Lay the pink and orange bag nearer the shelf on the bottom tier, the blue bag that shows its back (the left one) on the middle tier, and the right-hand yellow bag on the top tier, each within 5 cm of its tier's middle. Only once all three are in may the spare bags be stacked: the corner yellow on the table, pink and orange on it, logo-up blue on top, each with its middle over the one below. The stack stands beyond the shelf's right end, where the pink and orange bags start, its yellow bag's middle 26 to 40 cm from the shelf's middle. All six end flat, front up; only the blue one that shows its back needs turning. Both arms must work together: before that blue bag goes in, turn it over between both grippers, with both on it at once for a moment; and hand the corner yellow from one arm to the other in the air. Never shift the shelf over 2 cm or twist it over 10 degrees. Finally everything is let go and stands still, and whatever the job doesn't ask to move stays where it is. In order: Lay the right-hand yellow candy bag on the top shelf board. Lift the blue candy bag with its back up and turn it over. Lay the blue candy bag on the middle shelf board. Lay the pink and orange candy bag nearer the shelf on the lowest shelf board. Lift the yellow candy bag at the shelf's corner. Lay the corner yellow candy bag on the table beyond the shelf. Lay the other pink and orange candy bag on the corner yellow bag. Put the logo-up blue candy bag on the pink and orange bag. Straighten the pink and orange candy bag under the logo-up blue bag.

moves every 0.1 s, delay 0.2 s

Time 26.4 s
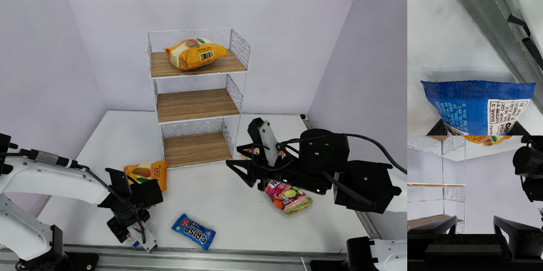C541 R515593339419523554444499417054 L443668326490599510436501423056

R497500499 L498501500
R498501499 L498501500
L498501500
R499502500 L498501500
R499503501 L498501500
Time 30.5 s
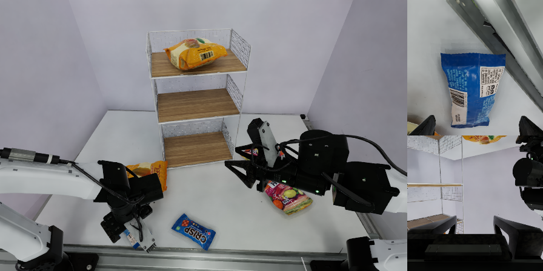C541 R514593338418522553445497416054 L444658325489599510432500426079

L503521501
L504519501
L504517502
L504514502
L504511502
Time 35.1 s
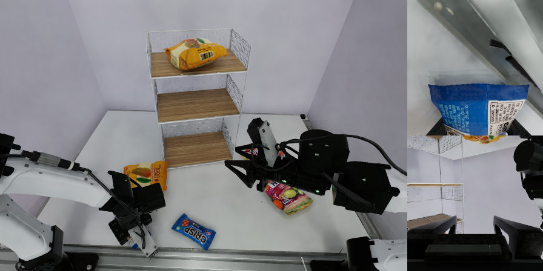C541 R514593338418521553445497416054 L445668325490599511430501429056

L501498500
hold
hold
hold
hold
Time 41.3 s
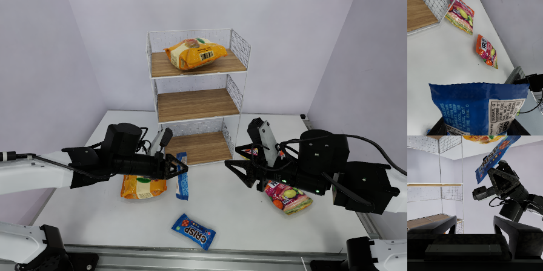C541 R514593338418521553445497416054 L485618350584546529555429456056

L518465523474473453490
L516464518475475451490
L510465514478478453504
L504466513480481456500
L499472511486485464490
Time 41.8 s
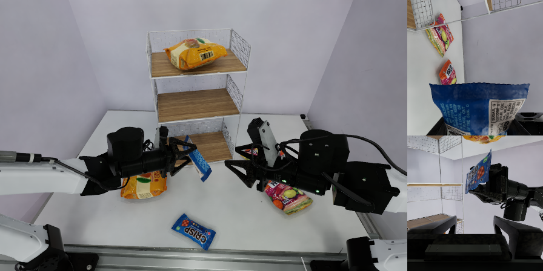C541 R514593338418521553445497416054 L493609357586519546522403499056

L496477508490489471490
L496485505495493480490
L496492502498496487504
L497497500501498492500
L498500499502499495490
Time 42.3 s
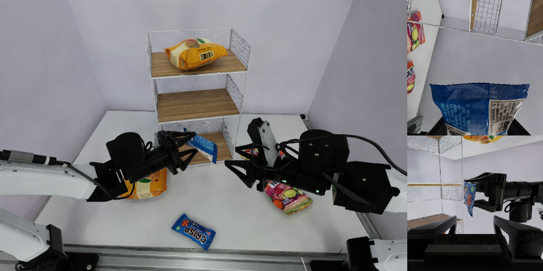C541 R514593338418521553445497416054 L494601360581501558489402517056

L499502498502500496490
L499502498502500496504
L500501498502500496500
L500495498503500496490
L500490499503500496490
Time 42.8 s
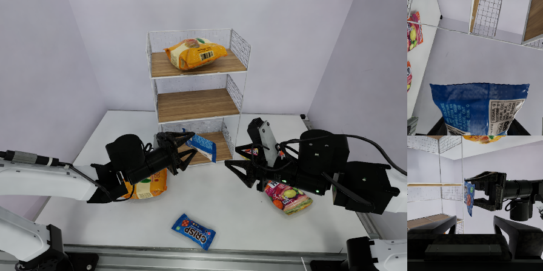C541 R514593338418521553445497416054 L494602360580500559487403518056

L499488500503500496504
L499492500502500498500
L499496500501500499490
hold
L500500500500500500504
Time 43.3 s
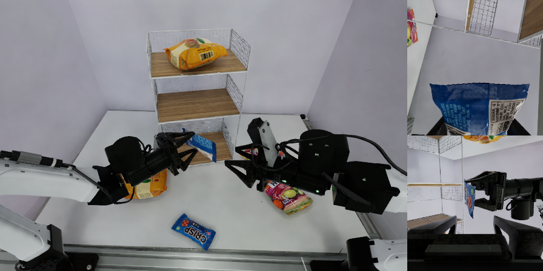C541 R514593338418521553445497416054 L494601360580496559483403516056

hold
L500500500500500501490
R496502502
R492503505500501499500 L500500500500500501504
R484506511501502499500
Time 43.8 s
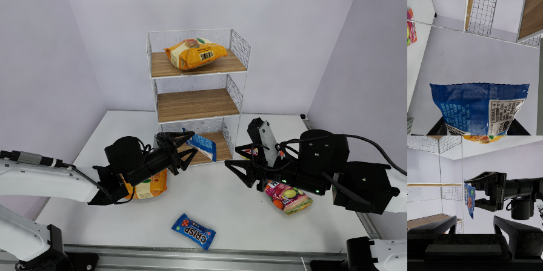C541 R514593338418521553445497416054 L494600360580495559483403516056

R477506515501503500500 L500500500500500501490
R477503517502503501500
R479499517503503502500
R483494517503502503500 L500500500500500501504
R485492518503502504500
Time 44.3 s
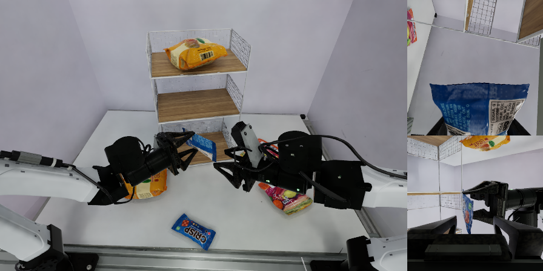C541 R507599342419526553445498417054 L494600360580495559483403516056

R489493516503502504500 L500499500501500500490
R491494512502501503500 L500497500
R495494507502500503500 L500497500501500499504
R497492505502500502500 L499497500
R498492503502500502460 L499497500501500499490
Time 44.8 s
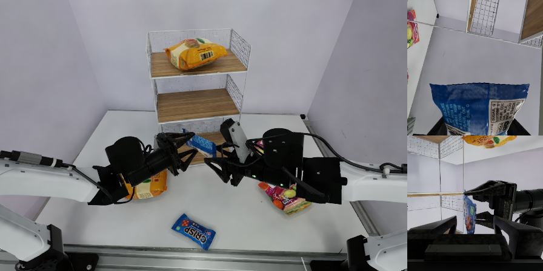C541 R502600346420525555443498418054 L494601360580497559484403516056

R499494502502500502460 L500497500
R499495502501500501460 L500497500
R499496502501500501485 L500497500500500499504
R498497499501499501493 L500498500
R498498499501499501495 L500499500500500499490
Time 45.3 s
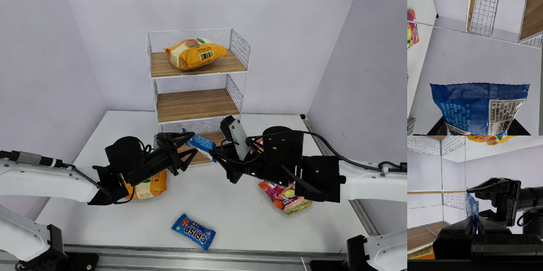C541 R502598348421523556442498419007 L494601360580496560484403516056

R498498499501499501496
R498498499
R498498499 L500500500499500499504
R499499499
hold
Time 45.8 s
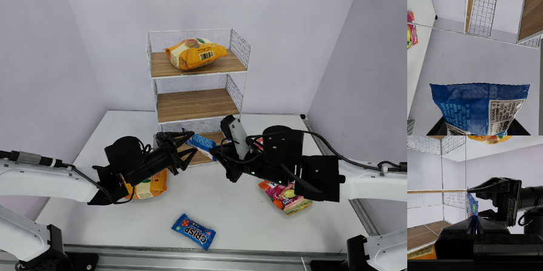C541 R502598348421523557442498419005 L494601360580496560484402515056

L501500499499501499490
L501500499499501500529
L501500499499501500529
L501501499500501500523
R502503500
R502504501
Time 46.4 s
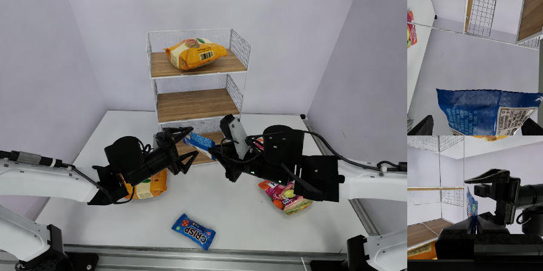C541 R501597348419521556443499418005 L494600360580496560483403516083

R502505501
R502505501 L498501498
R502505501 L494501496
R502504500 L486501489
R502505500 L478503482
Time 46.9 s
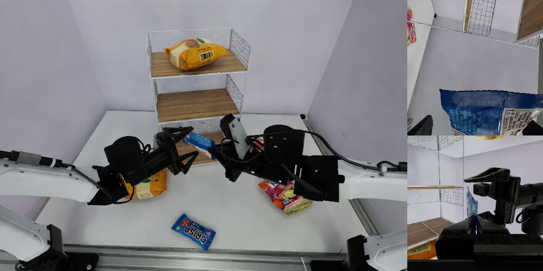C541 R501596348419520555443499418005 L494600360580495560482403516084

R506503502499502497496 L470507470503502500500
R509501504500504496496 L467510461505504500500
R520496507504509493496 L466513462509506502500
R529489511508513491496 L467509468514506503500
R537481514514517485496 L471503486518504508500
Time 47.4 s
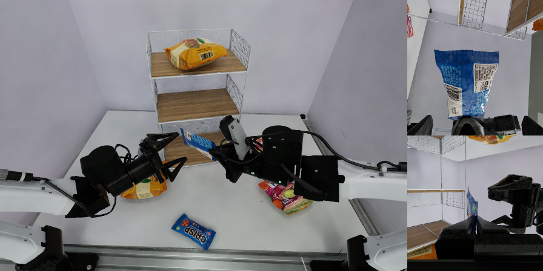C541 R502599348421524557442500419005 L484599350582490557479403513084

R541475515518520480496 L475502500520502514500
R533476515522519471496 L473501524519498523500
R526480515524517465496 L472507537516496531500
R513488513526513457496 L467507540511496535500
R501496511526511451496 L463501536509497536500
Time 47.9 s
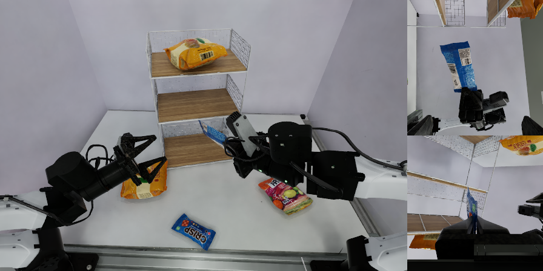C541 R512594352438527574431525432005 L470595349583484554486401492084

R492502507526508446496 L456503519508497535500
R490501504526507445496 L451507507508496535500
R492496502525506446496 L451515493509494534500
R494492500524507447496 L452518486511491534500
R496491499521506453496 L460522483511491532500
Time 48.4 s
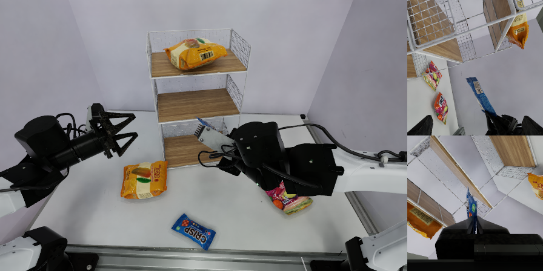C541 R508592354459530586455575452005 L451588361577501564522406475084

R499492498519506458496 L466523484511491530500
R503495499514505467496 L476521490507493524500
R505494500511505475496 L483519494504494519500
R506494501507504484496 L491518499500496513500
R507494501505504490496 L494514501498497509500
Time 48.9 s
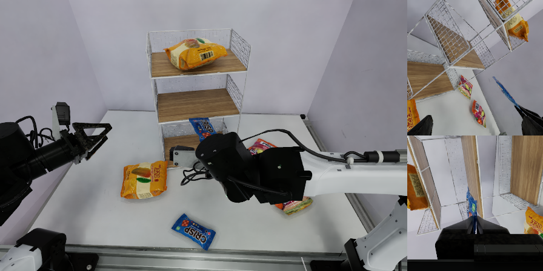C541 R503591352474526593496596472005 L436589355567508574551423462084

R507495502503503494496 L494511504498497506500
R505495502502503496496 L495510505497497505500
R504496501502502496496 L495508505497497504500
R504496501502502497496 L495508505497497504500
R504497501502502497496 L495507505497497503500
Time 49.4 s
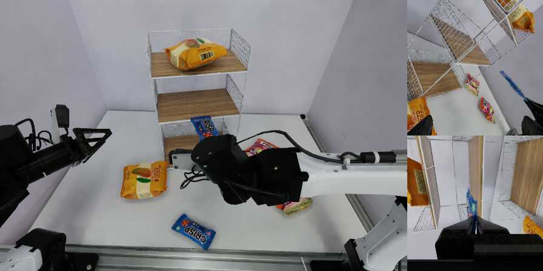C541 R504590353478524594503597476005 L435592353566511574556427461084

R502499501 L496503504498498502500
L498500502
L499497501
L500496500
L500497500
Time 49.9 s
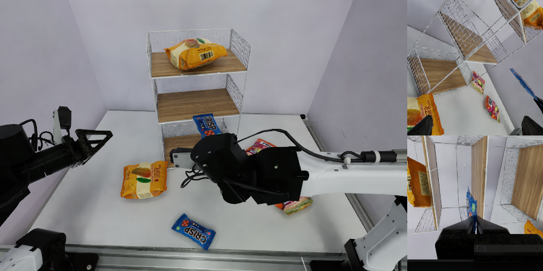C541 R505589353480523595506597478005 L434594355564516575559428465084

L500498500
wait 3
R498500505500501501496
R497500511500503502496
R495501529500506503496
R493502544500509504496
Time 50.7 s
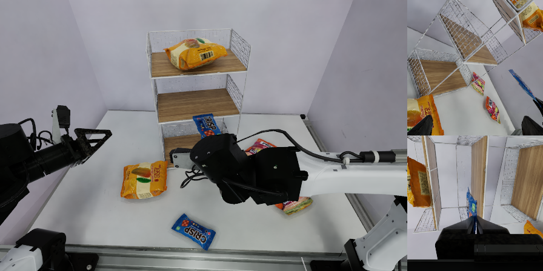C541 R505590353480523595506597478004 L434594355564516576560428465084

R494504568500512504496
R493505580500512505496
R489505583499506503496
R487505581498501502496
R482503572497493500496
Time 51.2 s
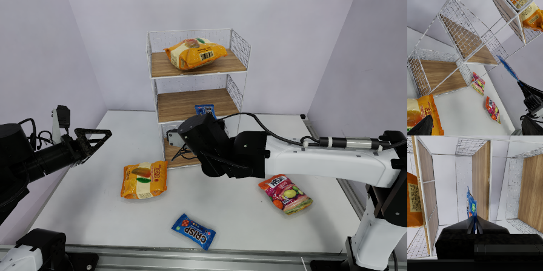C541 R503592373495523597503597478004 L434594355564516576560428465084

R478501565497488498496
R478504552497486498497
R478507542498486498497
R483511528498488499497
R486513519499490500497
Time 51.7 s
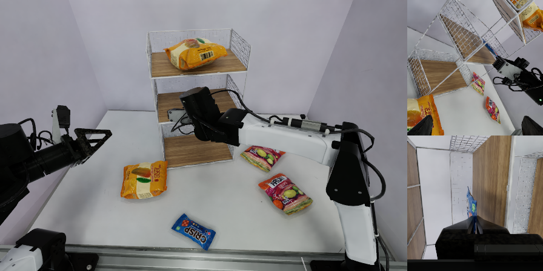C541 R499596400495527596507596473004 L434594355564516576560428465084

R490509511500492502497
R493506507501494504497
R496505505501496504497
R498507505501497503497
R500505505501498502497
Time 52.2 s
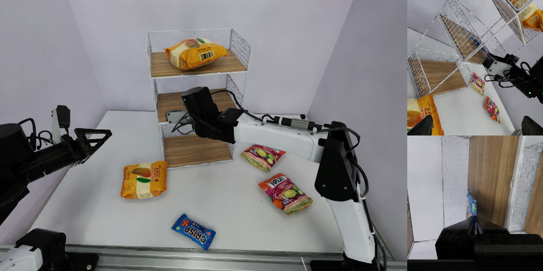C541 R495601405488529595512595472004 L434593355564515576560428465084

R500504504500498502497
R500504504
R501504504
R501504504
R501504504
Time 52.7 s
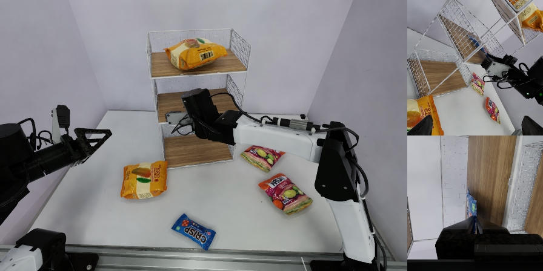C541 R495601405487528595511596473004 L434593355564515576560428464084

R501503502
R501502500
R501502499
R501502499
R502502499
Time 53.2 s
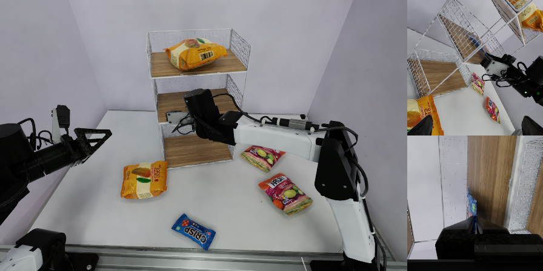C541 R494602407485527595509596474004 L434593355564515576560428464084

R502502499
R501502499
R502502499
R501501498
R501502498
R501501498
R501502499499500499524
R501502499499500499524
R501500499500500499520
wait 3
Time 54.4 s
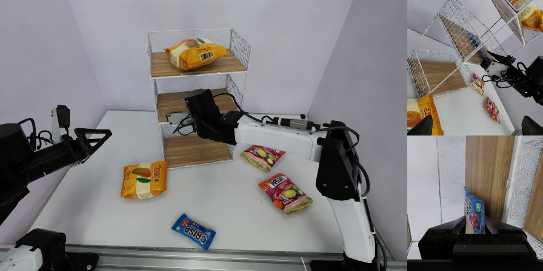C541 R495602406485529594511596472026 L434593355564515576560428464084

R500498496
R501498493
R504496484500501502500
R509494477499501503500
R520494472496502509500
R530494469494503515500
R546498473489505525500
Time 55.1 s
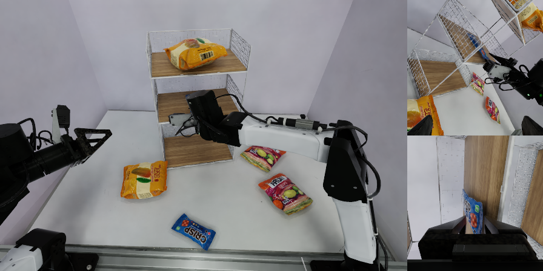C541 R498602403485530594511595471026 L434593355564515576560428464084

R556497479486507534500
R563498483484510543500
R569501487482514548500
R564513492479516549519
R557524496477516548519
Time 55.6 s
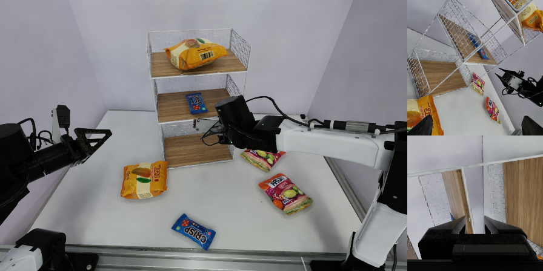C541 R520608392484544589487588454026 L434593355564515576560428464084

R550532508476517546512
R548538516476517544500
R546537521476518544500
R546534522478519544500
R545526519480520546500
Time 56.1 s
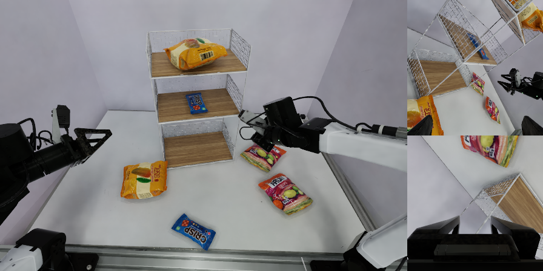C541 R550622392483562577438554443045 L434593355564515576560428464084

R544524517481520546500
R543521512482520547500
R543519510484521548500
R536520511485521550500
R530518515487520551500
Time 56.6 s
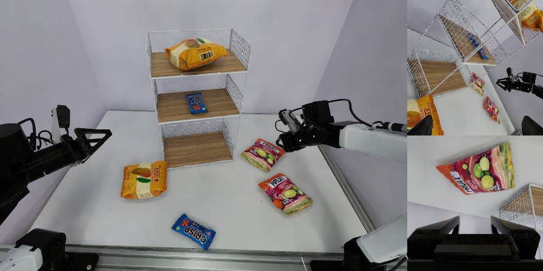C541 R576635396475573564407501463045 L434593355564515576560428464084

R519519524489519553500
R513518530491518553500
R505522534492516553500
R502523536493514552500
R500518532495510547500
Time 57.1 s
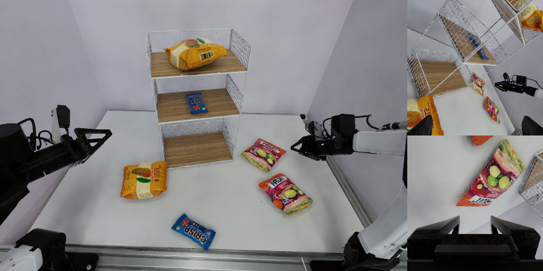C541 R591648399455568559417444502045 L434593355564515576560428464084

R500513527496508541500
R499500522501504530500
R498492519504502522500
R497487516506499514500
R498487513507498508500
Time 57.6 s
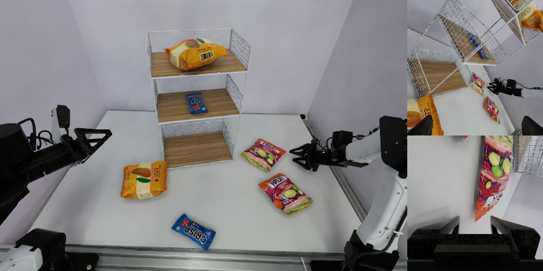C541 R593661405437551559455415527045 L434593355564515576560428464084

R499490511507498505500
R500491511507498503500
R500493511507498502500
R500494510506498502500
R501494509505498501500
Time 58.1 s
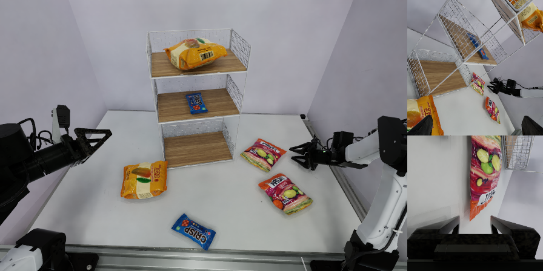C541 R592659406434545560463411526045 L434593355564515576560428464084

R501493509505499501500
R501492508505499500500
R501495505503500500500
hold
hold
